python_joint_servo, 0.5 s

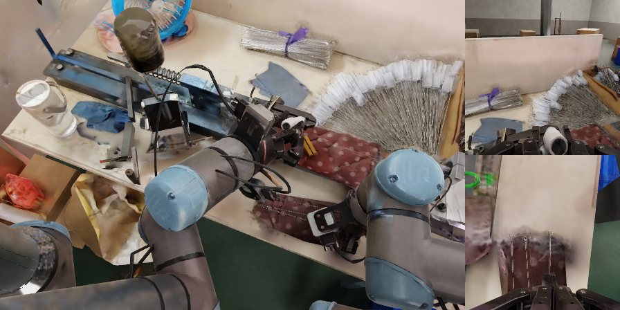R joints 79 -120 153 -122 -91 -85, 236 -218 64, -1 0 -100, -96 26 1, 1. L joints 20 -84 142 -209 -65 -194, 400 -93 227, 66 -60 -46, -67 -74 2, 29. Camera 84 9 764, 42 1 -91, 2 -100 0
right.servo_j([1.377, -2.100, 2.663, -2.123, -1.581, -1.490])
right.gripper.move(0.001)
left.servo_j([0.343, -1.468, 2.484, -3.640, -1.140, -3.386])
left.gripper.move(0.029)

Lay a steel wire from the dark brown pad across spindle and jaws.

right.servo_j([1.347, -2.150, 2.626, -2.040, -1.581, -1.520])
right.gripper.move(0.000)
left.gripper.move(0.030)
